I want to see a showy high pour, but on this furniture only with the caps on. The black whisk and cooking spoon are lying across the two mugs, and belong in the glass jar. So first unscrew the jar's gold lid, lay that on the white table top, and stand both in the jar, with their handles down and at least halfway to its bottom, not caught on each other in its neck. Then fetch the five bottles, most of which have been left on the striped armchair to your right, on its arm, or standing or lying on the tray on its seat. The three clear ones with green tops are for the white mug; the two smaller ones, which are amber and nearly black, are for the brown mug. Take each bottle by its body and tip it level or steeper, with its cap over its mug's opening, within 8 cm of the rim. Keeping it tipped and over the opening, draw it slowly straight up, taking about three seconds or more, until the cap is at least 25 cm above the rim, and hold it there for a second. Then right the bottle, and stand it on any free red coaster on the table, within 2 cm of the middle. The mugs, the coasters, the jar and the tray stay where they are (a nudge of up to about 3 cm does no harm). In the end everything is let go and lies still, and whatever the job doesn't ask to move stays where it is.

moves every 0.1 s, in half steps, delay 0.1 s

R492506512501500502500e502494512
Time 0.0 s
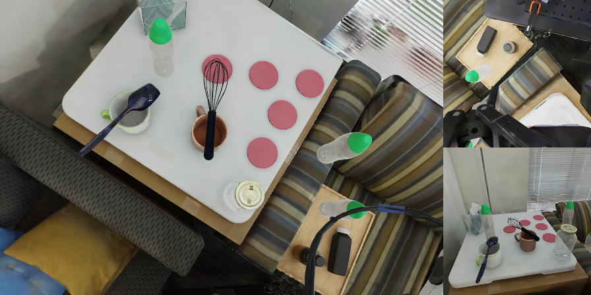C577 R576614208520597485405516473088e561525100

R475522545504496505500e502482543
R447548589506494510500e504466588
R424574621509494516500e499456632
R412592634510498518500e494464654
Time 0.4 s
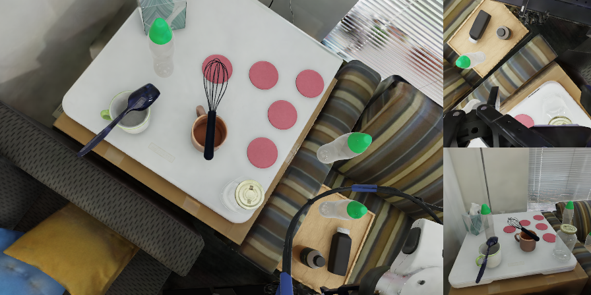C577 R569620219516598489405512471088e561521111

R407602631513500518500e489478658
R408606617511500517500e484494655
R419602597510502515500e480508637
R442584570508504509500e481514608
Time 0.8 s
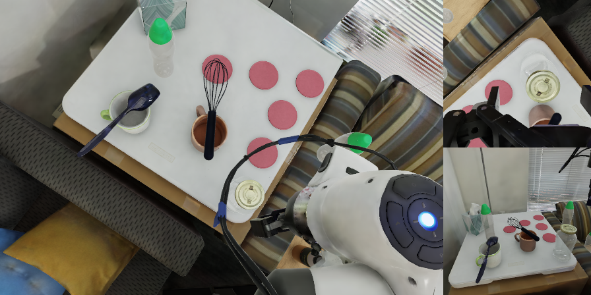C577 R551641244504600497405503470088e559517140

R464552541505502506500e488512563
R486518514e497504521
R500498503
R503494500
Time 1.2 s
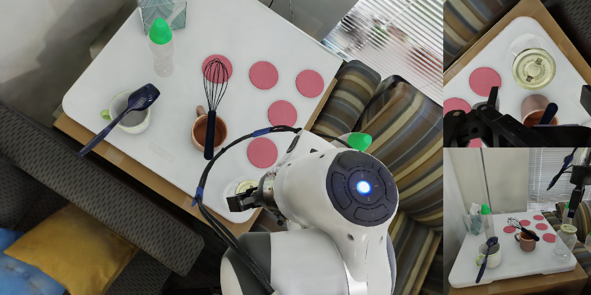C577 R544651252500600500404500471088e557519154

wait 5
R497510500
R494522500
R491544502
R491556505
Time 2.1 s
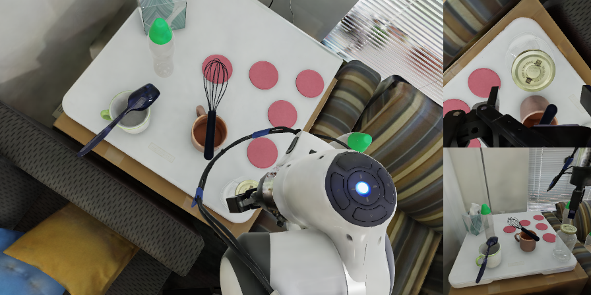C577 R544653251500600499404500471088e557520155

R494540505
R497532503
R500528503
R498538501
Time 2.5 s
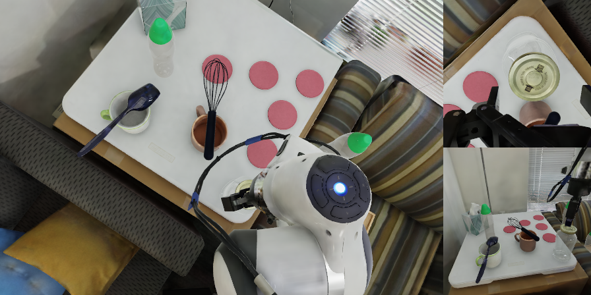C577 R543661252500600499404500471088e556521161

R498528504
R500518503
R498514501
R498520501
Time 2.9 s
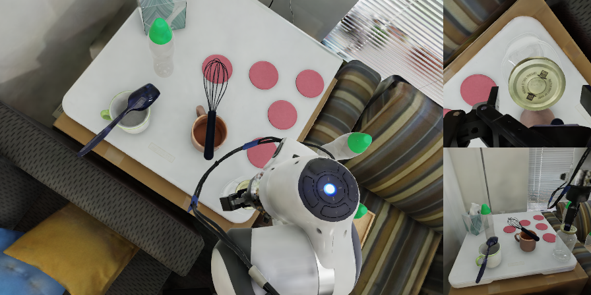C577 R543666252500600500404500471088e555523165

R498520501
R497512503
R497510503
R498512501
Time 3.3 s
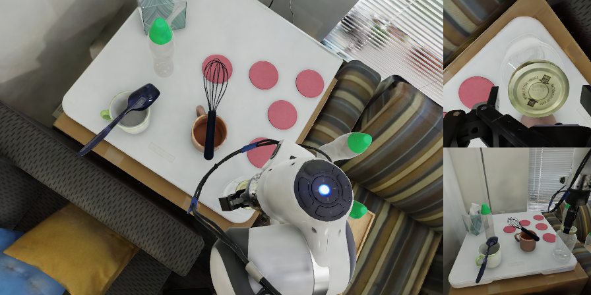C577 R543668252500600500404500471088e555524167

R500512503500502500460
R500510503500500500460
R500504503502500499460
R498502501502500499460
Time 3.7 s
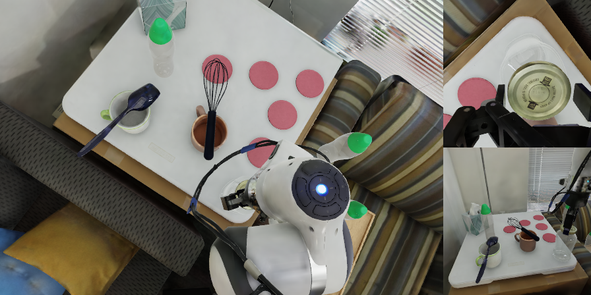C577 R543670252500600499404500471071e555524168

R498502501500500500460
R500502500500500500460
R500504500500484500460
R500506500500468500490
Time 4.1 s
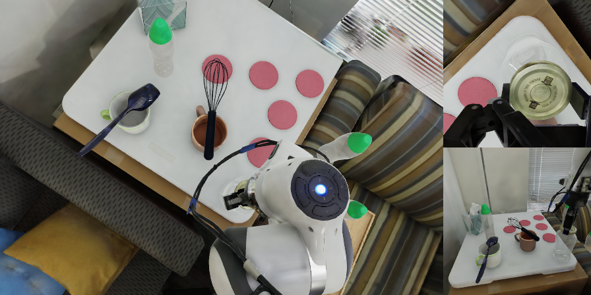C577 R543670252500600500405500469066e555524168

R500508500500462500490
R503510500500464500490
R502510499500464500490
R502510499500462500490
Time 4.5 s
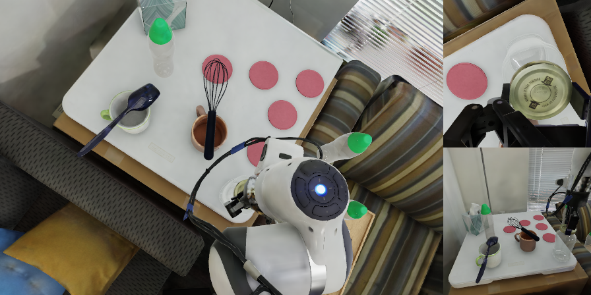C577 R542670252500600500416500446066e555524168

R502510499500462500490
R502510499500462500490
R503510497500462500490
R503510497500464500490
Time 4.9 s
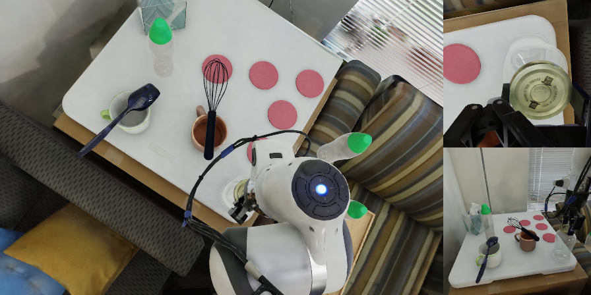C577 R542670252500600501435500424066e555524168

R503510497497464500490
R503510497497462500490
R503510497497462500490
R503510497500464500490
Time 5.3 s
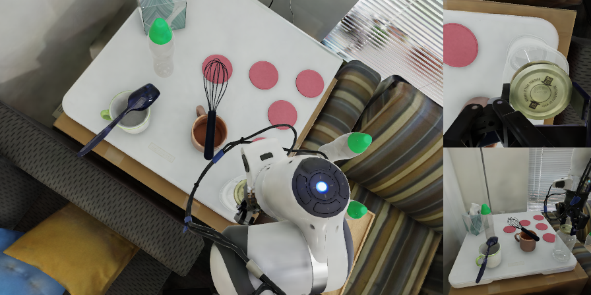C577 R542670252500600500458500409066e556524168

R503510497500464500490
R503510497500462500490
R503510497500462500490
R503510497500462500490
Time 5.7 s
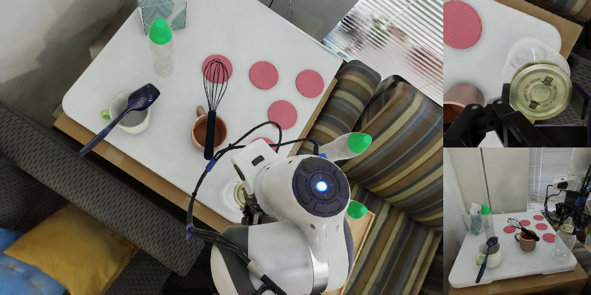C577 R542670252500600500485500401066e557524168

R503510497500462500490
R503510497498464501490
R503510497498464501490
R502510499497462500490
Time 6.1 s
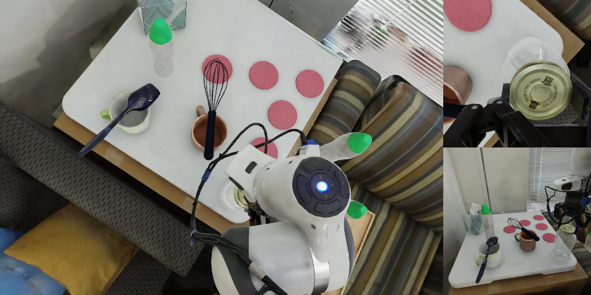C577 R542670252500600501512501401066e557524168

R502510499499462498490
R502510499500464500490
R502510499500464500490
R502510496498462501490
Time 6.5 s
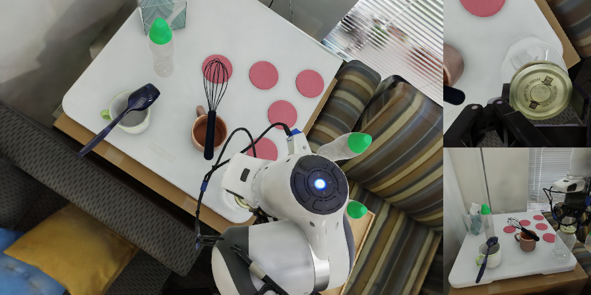C577 R543670252500600500539500408066e558524169

R502510496498462501490
R502510496498464501490
R500502497498480501490
R500494497500494500490
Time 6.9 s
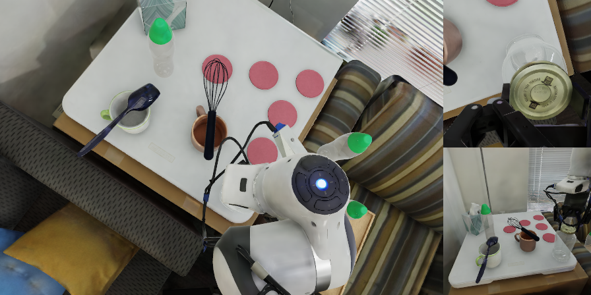C577 R543670252500600500561500421066e558524169

R500482497
R500468497
R500464497
R500468497
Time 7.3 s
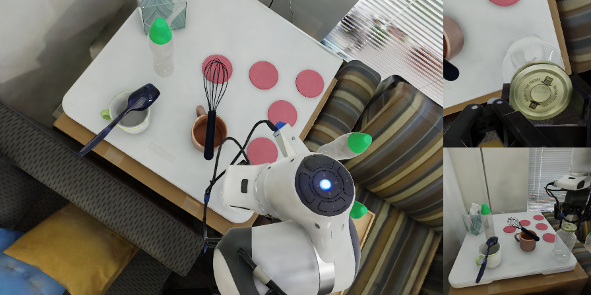C577 R543666252500600501562500422066e558523166

R502484499
R500492500
hold
hold
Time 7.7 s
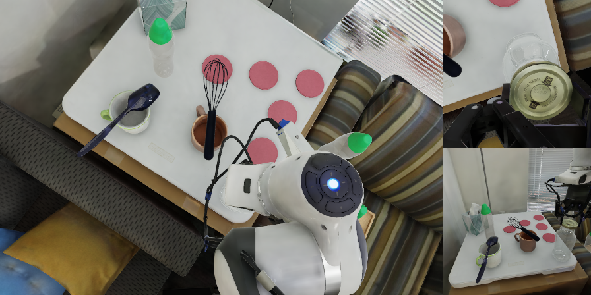C577 R543663252500600501562500422066e558522164

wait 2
R502496512
R505496522498502501490
R509494545497506500490
R513494559499508498490
R514496569499510498490
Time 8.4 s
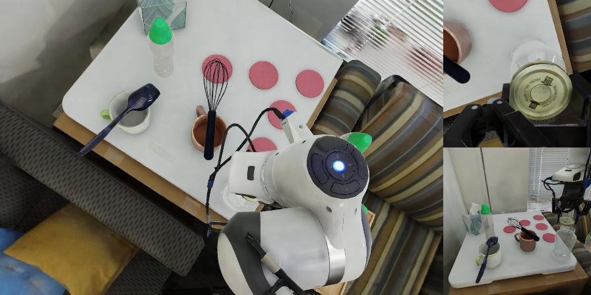C577 R544662258499600500560500420066e559524167

R514502566499510498490
R511512566499510498490
R510518565500512497490
R509528560500512500490
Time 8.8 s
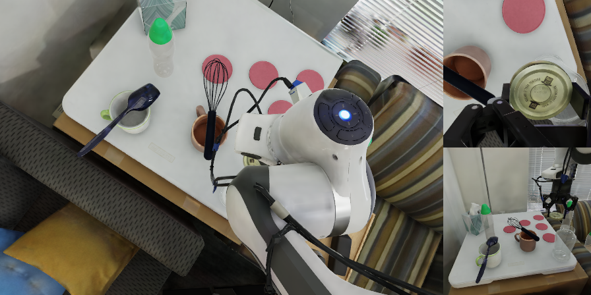C577 R546663271499600500554500416066e560529177

R508532559500512500490
R508540556499512498490
R505542553500512497490
R503546550500512497490
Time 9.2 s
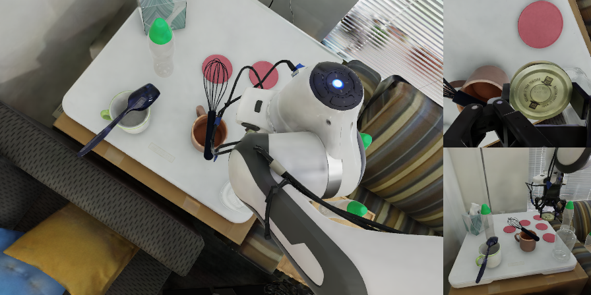C577 R548670283499600499546500411066e562536187

R506548550502512499490
R504550549500512497490
R503552547500510497490
R503550544500510497490
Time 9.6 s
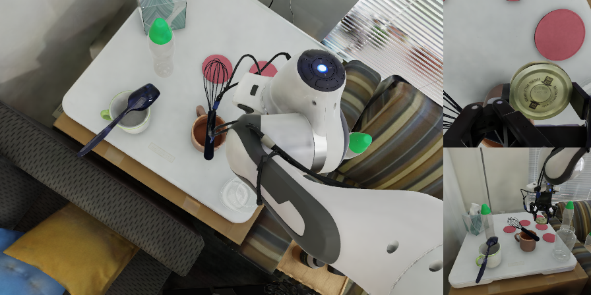C577 R548680292499600499538500407066e561546197

R506552545502512499490
R506554542502512499490
R502556543502510499490
R501556538499510498490
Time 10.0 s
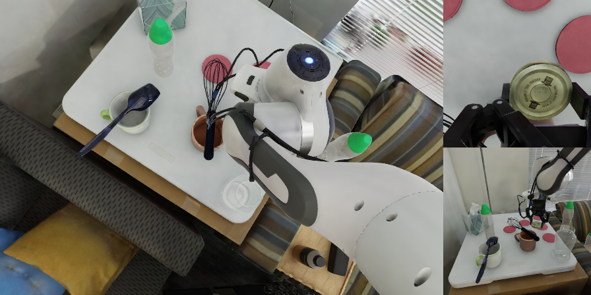C577 R549691300499600500530500405066e561557205

R501552536500510500490
R502534521
R502528514502504499490
R501526510
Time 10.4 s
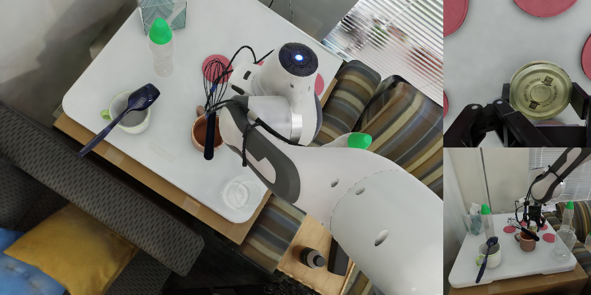C577 R549701305499600499525500403066e560567210

R500532513
R502528512502502499490
R502518509
R500514503
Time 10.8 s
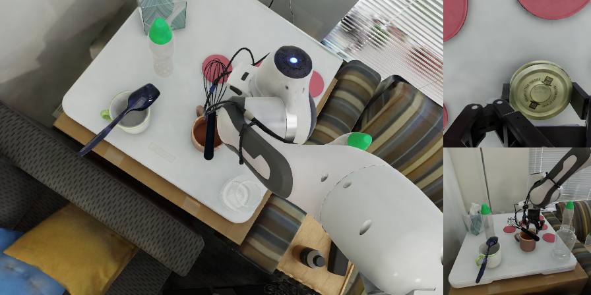C577 R549706307499600500524500403066e560572212

R500516503
R501516504
R503510503
R501510502
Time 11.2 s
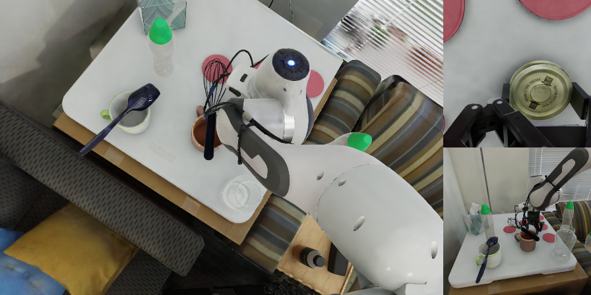C577 R549709307499600500524500403066e560574213

R501510502
R501508502
R501504504
hold
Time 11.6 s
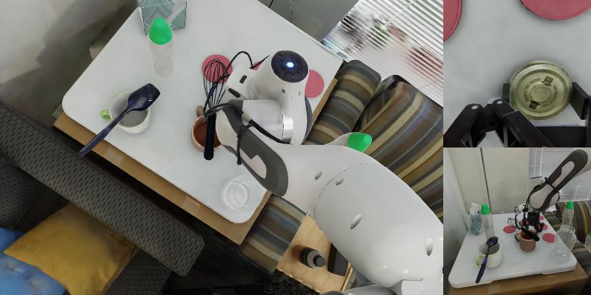C577 R549710307499600500523500403066e560575213

hold
R501500502500500497522
R501498502500500497522
R500498500499500498522
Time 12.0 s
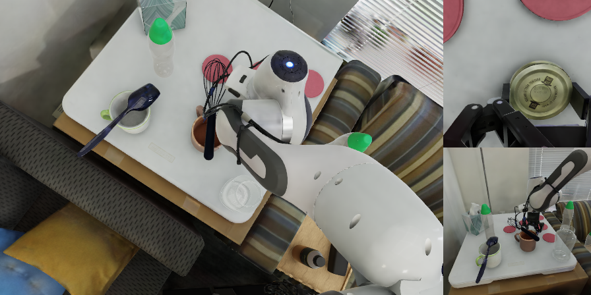C577 R549710307499600500524500403069e560575213

R502498499500500500516
R503498500500500500507
hold
hold
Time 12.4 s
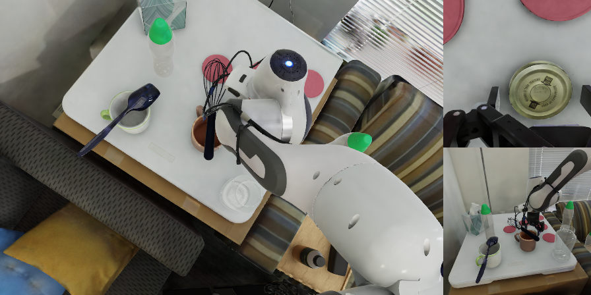C577 R549710307500600500523500403088e560574213

hold
R500488500
R500476500
R499442498
R495416497
R485396497497498500500
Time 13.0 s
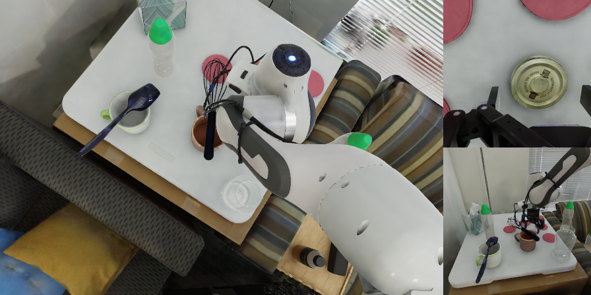C577 R549702308500600500524500403088e559570211

R473392496496496501500
R457400499494492500460
R448404500493490501460
R438416500493490501460
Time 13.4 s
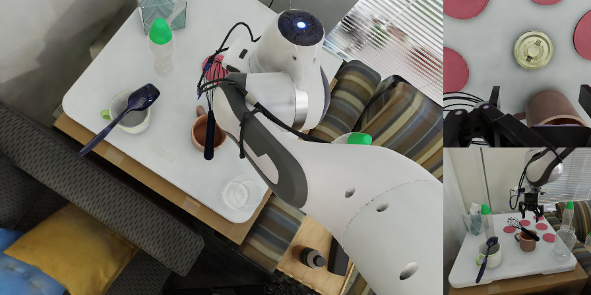C577 R542681308500600497528498404080e558559206

R436426502493488501461
R438440500494486502470
R438444500494486502479
R442456499494486502489
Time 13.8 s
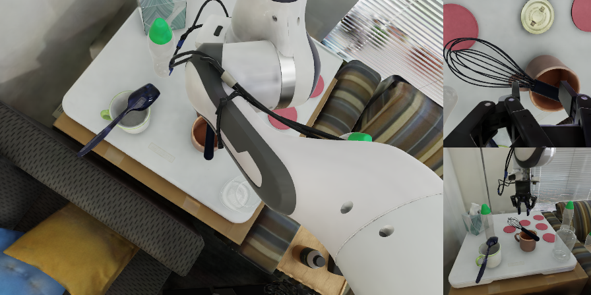C577 R529666308500600493537494407043e554555204

R443464498495486504500
R441478498497486505500
R439484496497486505500
R435492494498486504500
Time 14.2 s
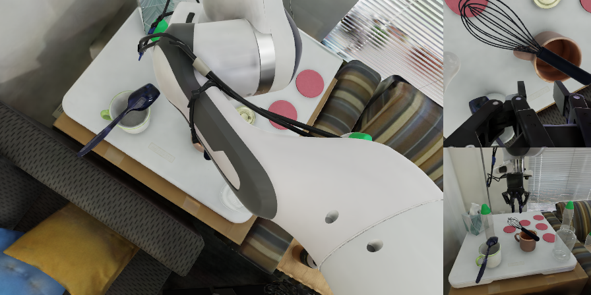C577 R517659307498600490547492412036e550556204

R432496497500486506500
R434502496500486506500
R436504499500488506500
R435506497500488506500
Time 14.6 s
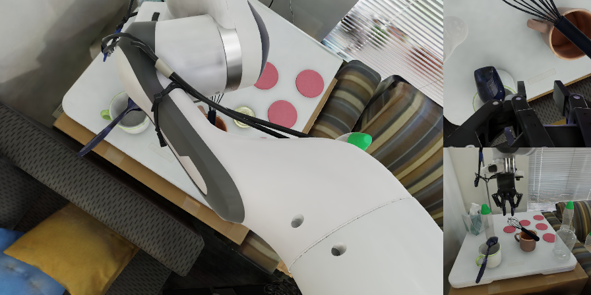C577 R503658306495599490556494417036e546559205

R434508496500488506500
R436510496500488506500
R438512498500488506500
R436516496500488506500
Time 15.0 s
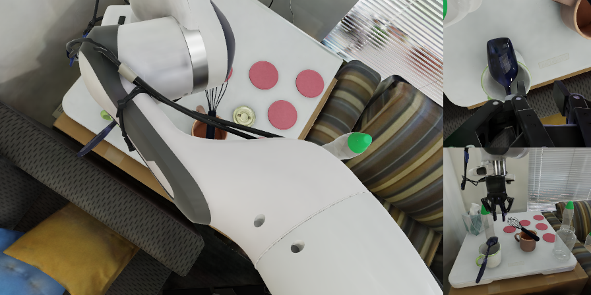C577 R489659305492599489563496423036e542563206

R441516498501490504500
R463512500500494503500
R474510501500494503500
R476514499500494503500
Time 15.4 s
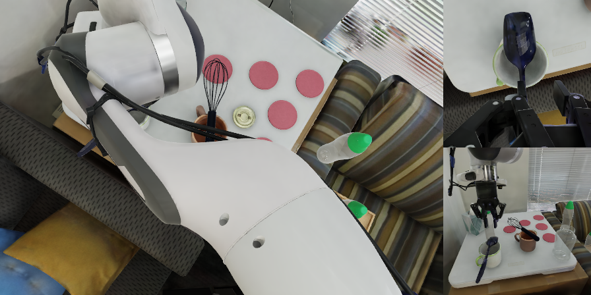C577 R479662304490599489568498427036e538568207

R469516497500494503500
R473514499
R484508503500498503500
R493508501498498501500
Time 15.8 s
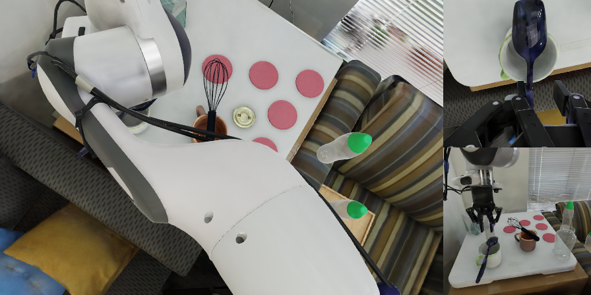C577 R474665303489599488571499429036e536571208

R493512498
R490514498500496500500
R490514501
R490512501501498502500
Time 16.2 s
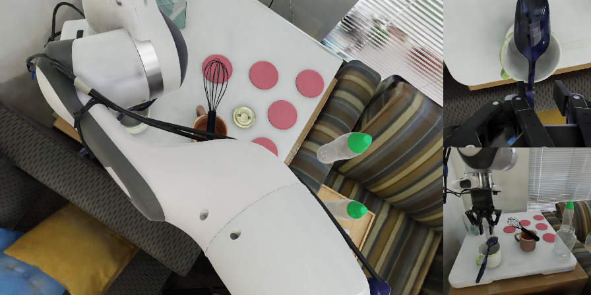C577 R473667302490599487572499431036e535573208

R494508502
R497504503
hold
hold
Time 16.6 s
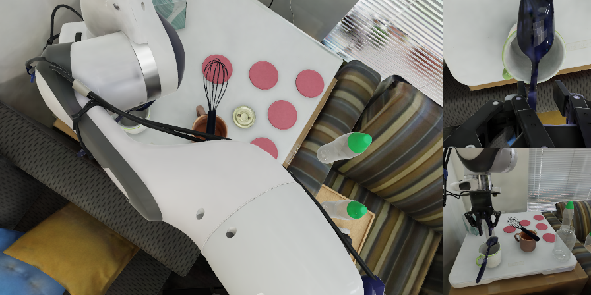C577 R472668303489599488573500431036e535574209

hold
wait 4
R500510497
R503520495
R504540492
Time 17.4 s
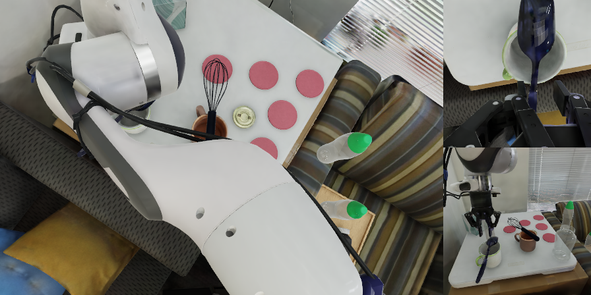C577 R472669302489599488573499431036e535574209

R504550492
R500536494
R500528497
R499522498
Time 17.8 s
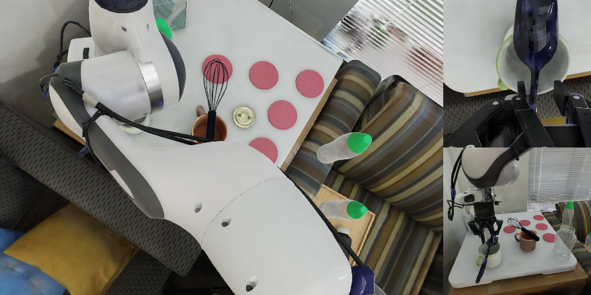C577 R472678301488599487573500431036e535576209

R497530497
R499524498
R500516500
R500512500
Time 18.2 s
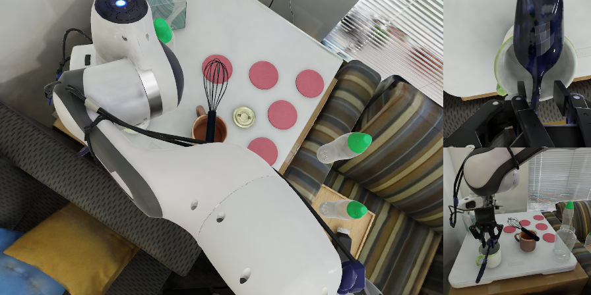C577 R472682300488599487573500431036e535578210

R500516500
R500516500
R500512500
R500512500
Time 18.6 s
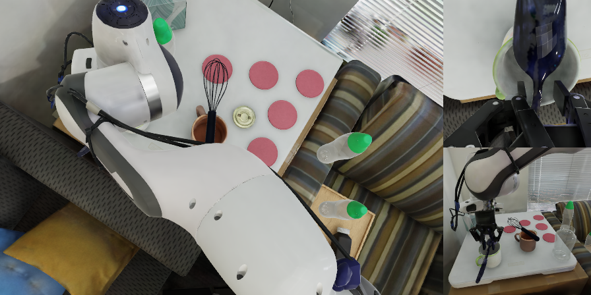C577 R471685300488599487573500431036e534579210

R500510500500500500464
R501506502500500500464
R501500502502500499467
R500500500502500499476
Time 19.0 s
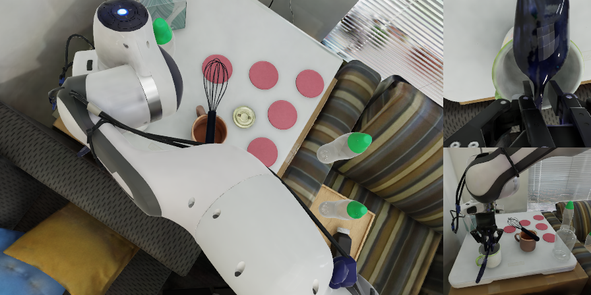C577 R471687300488598487573500431019e534580210

R500500500502500499486
R503500500500500500489
R503500500500500500490
R502488499500500500490
R500476500
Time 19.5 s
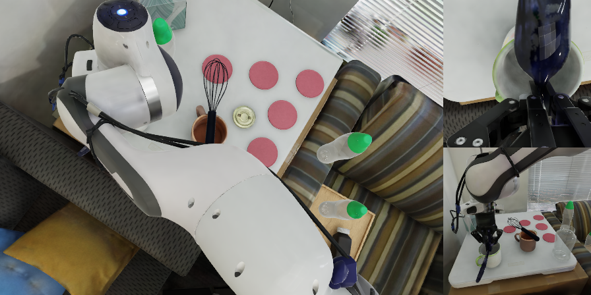C577 R471687300488599488573500432010e534579210

R506442495500502497490
R512418490499504496490
R530400477498508488490
R542400470498510486490
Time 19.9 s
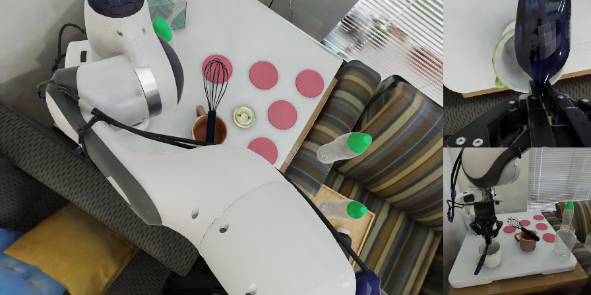C577 R473674299491599488571498430010e535571207

R553410463500512482490
R554412462502512480490
R559420461500514479490
R559424461500514479490
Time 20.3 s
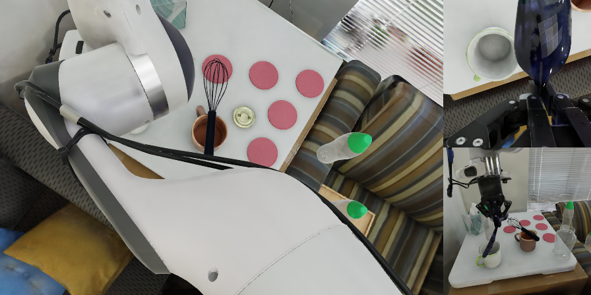C577 R484655292503599489564490424010e538554200

R559432461501516476490
R556432461501516476490
R554436462502516475490
R556438464502518472490
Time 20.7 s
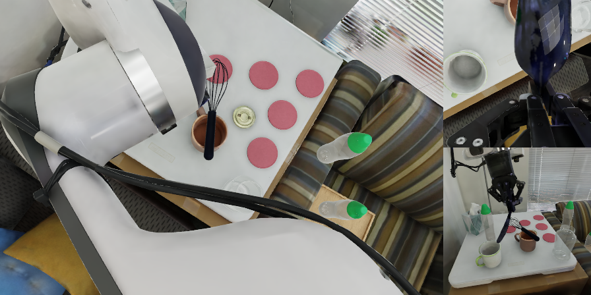C577 R496640284518598488552480417010e539543191

R554446465504520471490
R548452467504520471490
R551462467504520471490
R554468468503522469490
